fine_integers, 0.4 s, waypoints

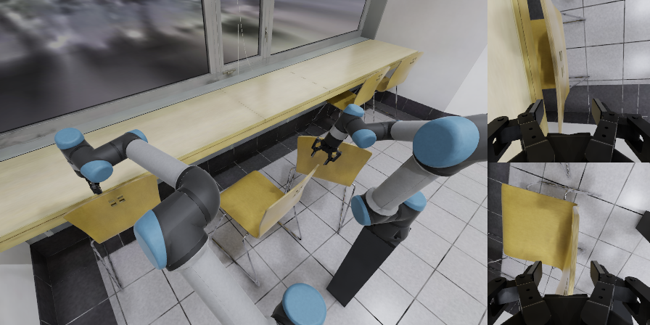R 399 -285 146, 21 23 -95, -92 -29 -27, 60. L 817 624 211, 26 3 -97, -96 10 -25, 60. Camera -70 564 941, 58 -46 -68, -62 -78 0
39894,-28467,14563,-23047,16446,-530,5999,81739,62397,21095,-19624,21669,-2278,5981

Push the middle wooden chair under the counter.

38409,-28665,14083,-22569,17095,-242,5985,81689,46877,21992,-19929,21634,-2590,6022
